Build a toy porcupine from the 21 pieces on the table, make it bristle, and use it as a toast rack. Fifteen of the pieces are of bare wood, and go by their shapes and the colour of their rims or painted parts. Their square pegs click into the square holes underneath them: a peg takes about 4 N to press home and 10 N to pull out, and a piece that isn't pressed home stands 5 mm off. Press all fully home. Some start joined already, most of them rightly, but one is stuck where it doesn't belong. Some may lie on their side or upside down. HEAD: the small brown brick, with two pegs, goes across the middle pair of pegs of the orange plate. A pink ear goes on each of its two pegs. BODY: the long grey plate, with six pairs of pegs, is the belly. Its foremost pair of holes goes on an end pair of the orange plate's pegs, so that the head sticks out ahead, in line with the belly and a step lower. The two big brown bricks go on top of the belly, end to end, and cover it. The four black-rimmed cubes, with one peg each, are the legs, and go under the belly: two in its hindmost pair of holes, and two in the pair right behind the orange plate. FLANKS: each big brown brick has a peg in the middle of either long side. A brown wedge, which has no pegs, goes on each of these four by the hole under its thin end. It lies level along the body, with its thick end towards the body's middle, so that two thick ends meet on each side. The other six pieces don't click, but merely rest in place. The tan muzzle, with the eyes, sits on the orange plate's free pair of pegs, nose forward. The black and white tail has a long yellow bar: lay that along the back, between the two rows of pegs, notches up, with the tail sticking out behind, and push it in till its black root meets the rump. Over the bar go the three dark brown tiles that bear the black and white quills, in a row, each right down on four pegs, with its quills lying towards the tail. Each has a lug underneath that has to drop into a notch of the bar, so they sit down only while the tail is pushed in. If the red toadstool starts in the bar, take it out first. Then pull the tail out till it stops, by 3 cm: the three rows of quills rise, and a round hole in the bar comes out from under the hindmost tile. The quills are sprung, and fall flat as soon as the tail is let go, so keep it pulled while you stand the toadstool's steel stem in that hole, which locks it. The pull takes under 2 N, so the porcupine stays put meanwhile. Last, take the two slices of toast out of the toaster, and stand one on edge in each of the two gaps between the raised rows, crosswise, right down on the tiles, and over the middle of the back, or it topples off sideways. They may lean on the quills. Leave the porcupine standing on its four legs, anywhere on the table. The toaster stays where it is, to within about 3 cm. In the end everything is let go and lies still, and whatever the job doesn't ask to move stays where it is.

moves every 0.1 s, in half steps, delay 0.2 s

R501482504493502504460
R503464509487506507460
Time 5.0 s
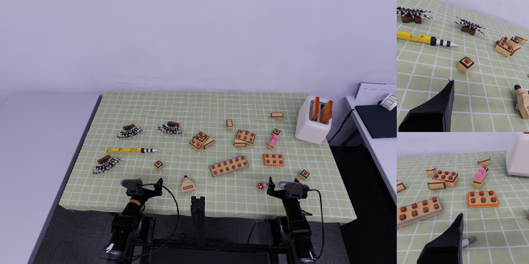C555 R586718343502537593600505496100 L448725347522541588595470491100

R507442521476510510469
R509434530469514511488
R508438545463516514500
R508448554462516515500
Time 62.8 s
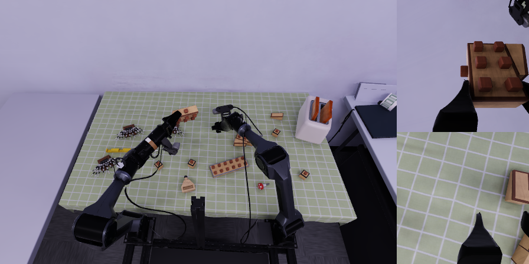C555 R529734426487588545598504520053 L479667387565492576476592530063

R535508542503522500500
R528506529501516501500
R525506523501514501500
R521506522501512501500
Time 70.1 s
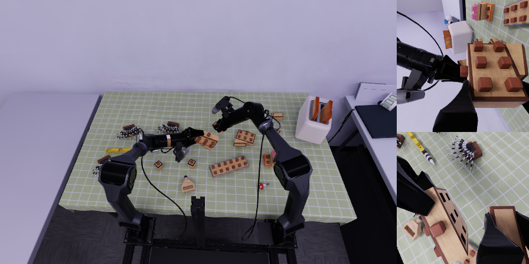C555 R516697400441578523555517582031 L500708387593527526471595506063

R479476450510476510490
R482482456510478507490
R482482459510478507490
R484484463510482507490
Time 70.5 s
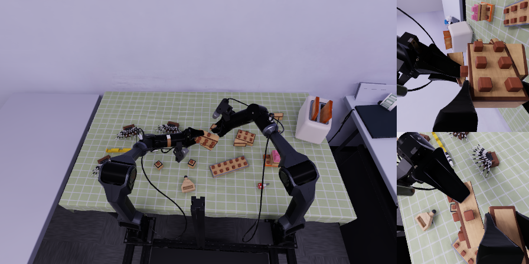C555 R513693393435574519543515589031 L501707387593527526471595506063

R486488472506486506490
R488492473507486504490
R488494476508486503490
R488494473511484503490
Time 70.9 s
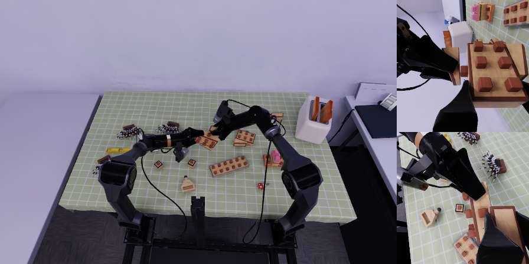C555 R512690389431571517534511593031 L501707387593527526471595506063

R486494474511484503490
R488494476513484504490
R489496483507490504490
R492496489504496504490
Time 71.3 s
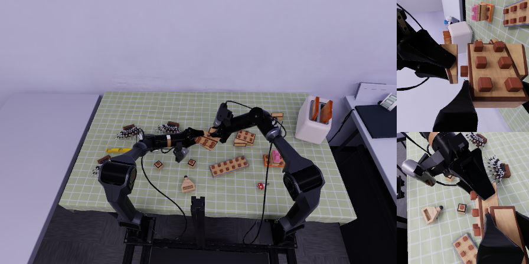C555 R511689385429569515526506596031 L500708386593527526471595506063

R493498493
R494498494
R493498496
R494498494
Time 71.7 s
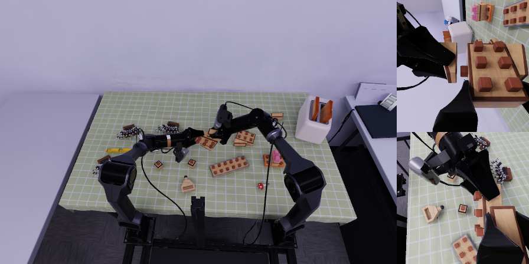C555 R510689384428568515523503597031 L500708386593527526471595506063

R496498496
R497500497
hold
hold
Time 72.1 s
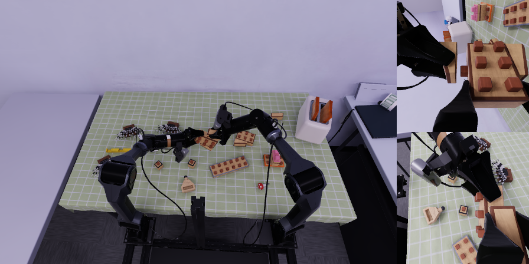C555 R510689384428567515523504597031 L500708386593527526471595506063

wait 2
R497502503
R491506506499502499490
R491506506
R494506506
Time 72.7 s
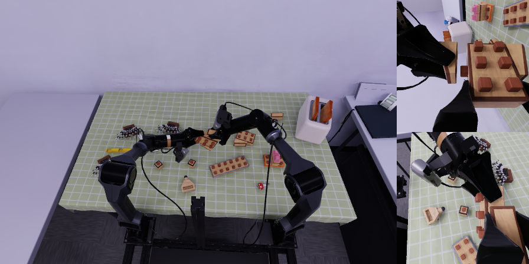C555 R509689383427567515523503597031 L500708386593527526471595506063

R498508507
R500510508
R500510508
R498512507
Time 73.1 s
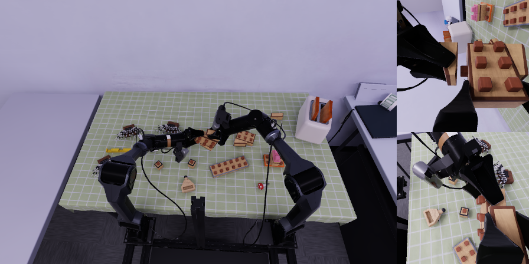C555 R508688383427567515523503597031 L500708386593527526471595506063

R501514507
R506514509
R507516507
R504516504
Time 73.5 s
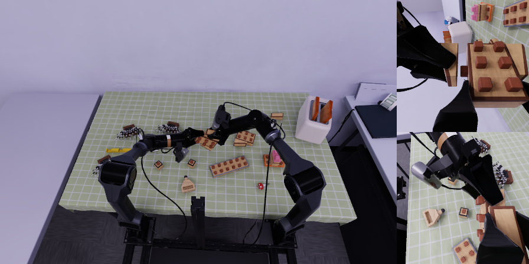C555 R508689383427567516524503597031 L500708386593527526471595506063

R499514501
R493512498
R496510499
R497510500
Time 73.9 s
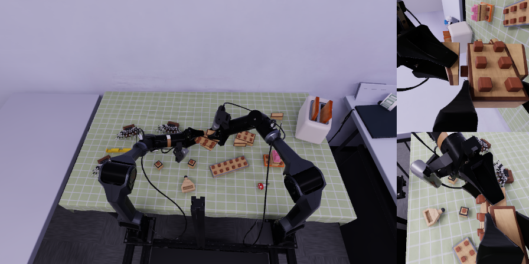C555 R508689383427567516524503597031 L500708386593527526471595506063

R506510503
R511512503
R511512503
R507510502
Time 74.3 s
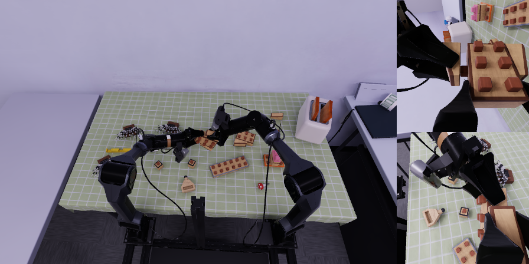C555 R508690383427567515524503597031 L500708386593527526470595506063

R503508500 L500496503
R497506497 L500496503
R497506497
R500506497
R503508503
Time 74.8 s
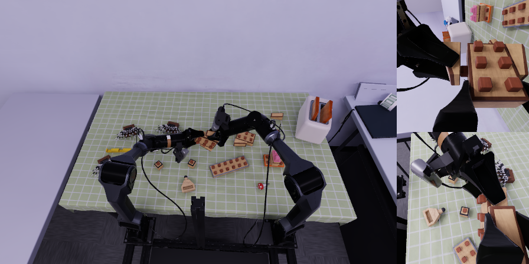C555 R508690383427567515523503597031 L500708386593527526470595506063

R504512507
R504510507
R504510504
R503510506
R501510504
R501510504
R501510504
R501510504
R503508503
R503506503
R501506501 L500496500
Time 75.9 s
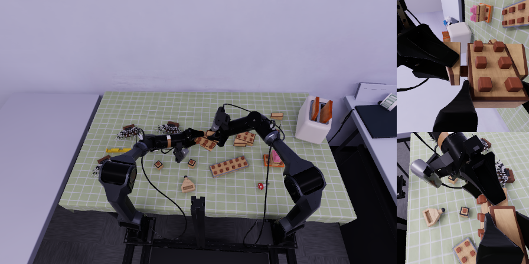C555 R508691383427567515524503597031 L500709386593528526470595505063

R501504501 L501496499
R503504500 L501496499
R503504500 L501496499
L500496497
L500496497
L500496497
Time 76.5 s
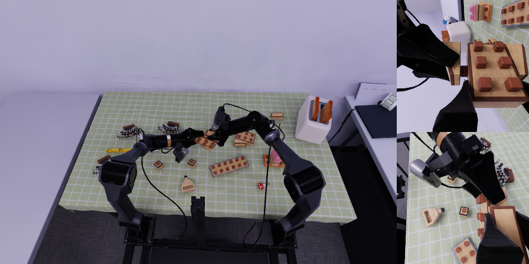C555 R508691384428567516524503597031 L500709387592528526470595505063

L500496497
L501496499
L501496499
L500496497
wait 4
R504502504
R510504510499500501490
R510504510
R508500511
R497496503 L500504503
R487494496 L500504503
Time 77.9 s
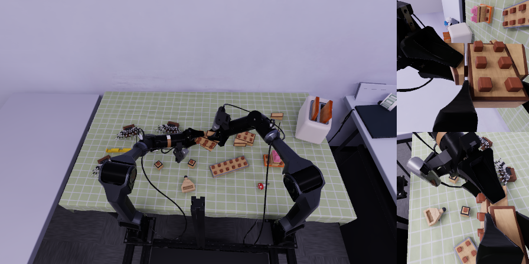C555 R508692384427567513523506597031 L501708386593527525471595506063

R489494497 L500504503
R492494500 L499504504
R500496506
R507496510
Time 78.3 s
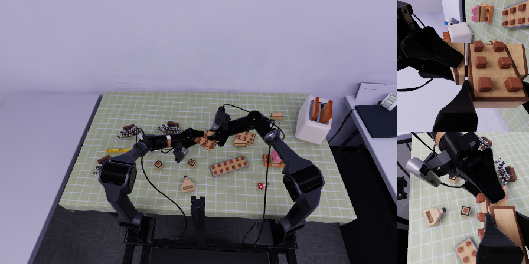C555 R508692384427567514524506597031 L501708386593527525470595506063

R511498514
R511498514
R510498513
R510498513
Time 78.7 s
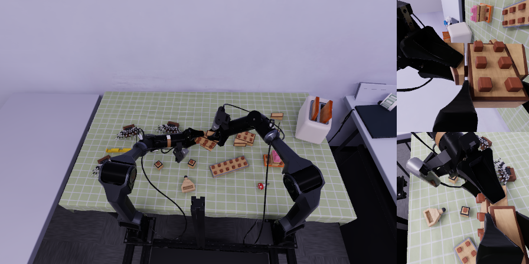C555 R508692384427567514524506597031 L500708386593527526470595506063

R506498509
R500500506
R496500501
R496500501
hold
R500500506
hold
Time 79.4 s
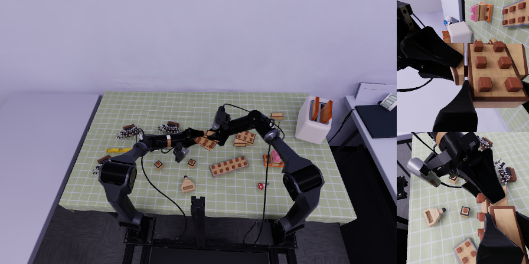C555 R508692384427567513523506597031 L500708386593527526470595506063

hold
R500508500500500497490 L501492499501500499490
R501516499497498497490 L504482499503500494490
R501522496494498497490 L507474499504502493490
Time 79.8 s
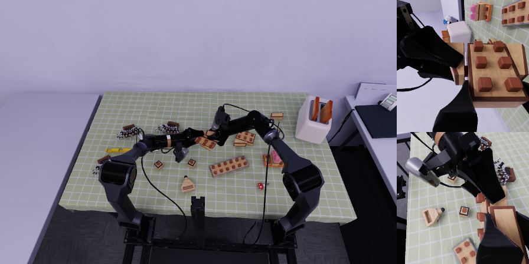C555 R508692384427567514524505597031 L500709387592528526470595505063

R503530494493498496490 L509466497506502492490
R502538493492496494490 L513460496507504490490
R503544492490496493490 L514452495507504487490
R503552492487496493490 L516444493509504486490
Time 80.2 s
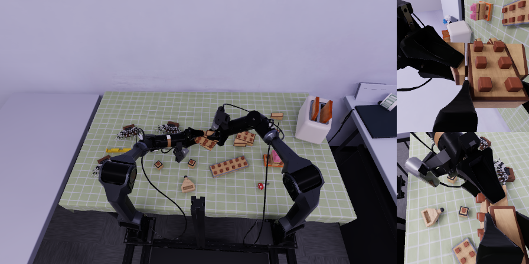C555 R508692385427567515524505597031 L500709387592528527470595506063

R503560489486496491490 L518436493510506485490
R502566487485496490490 L520428492510506482490
R503570486482496490490 L521420490513508479490
R503568486482496490490 L521420490512508480490
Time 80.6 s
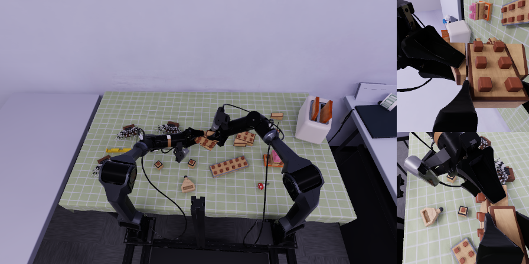C555 R508693385428567515523503597031 L500709387592528527469595506063

R502566484482496490490 L521420490512508480490
R502550487485498493490 L514438492509506483490
R502536490486498497490 L511452492506506486490
R502538490486498497490 L511454492504506487490
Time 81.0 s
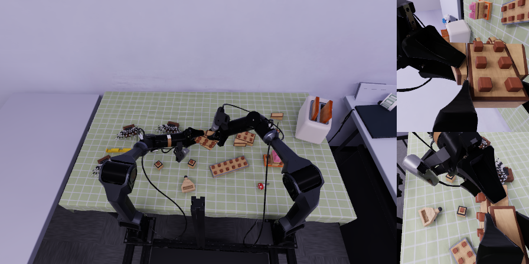C555 R508693385428567516523502597031 L500709387592528527469595506063

R502530490486498497490 L509462492504504490490
R503522492490498498490 L504472493503504492490
R502518493490500498490 L504478493502502493490
R500518494492500500490 L504476493502502493490
R500514492492498500490 L503482494500502494490
R499508493493500501490 L500488494
R499504493493500501490 L499494496500502497490
R499500496494500503490 L499498496499502499490
R499494496 L497502494497500500490
R499496496 L499502496
R497496494 L499502496
R499496496 L499502496
R499496496 L499502496
R497496494 L497502494
R497496494 L499502496
R497496497 L499502496
R499494499
R499494501
R499494501
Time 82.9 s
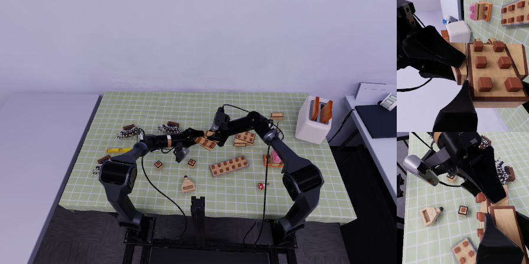C555 R508693385428567515523504597031 L500709387592528527470595505063

R499496501
R499496501
hold
hold
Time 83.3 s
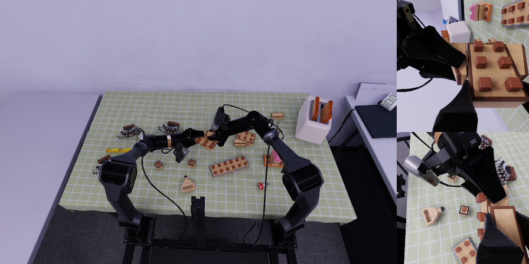C555 R508693384427567514523505597031 L500709387592528527470595505063

hold
hold
R500498500501500501514
R500498500501500501513
R500498500503500500511
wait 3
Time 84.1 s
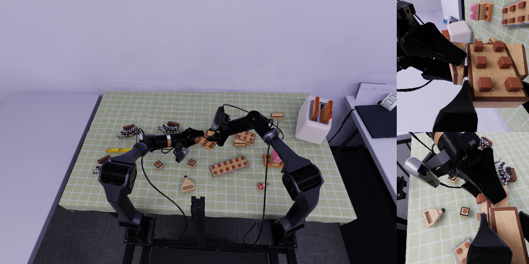C555 R508693384427567513523506597043 L500708387592528527470595505063

hold
hold
hold
hold
hold
